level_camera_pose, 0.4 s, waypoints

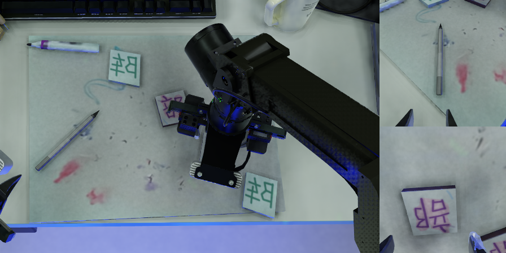R 124 824 311, 0 100 2, -97 0 23, 62. L -187 804 237, 53 60 60, 75 -1 -66, 27. Camera 874, 9 93 37, 100 -9 0
R531706328500600502403500523062 L453701309553560560575499434027

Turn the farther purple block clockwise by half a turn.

R514708343501600499403501474067
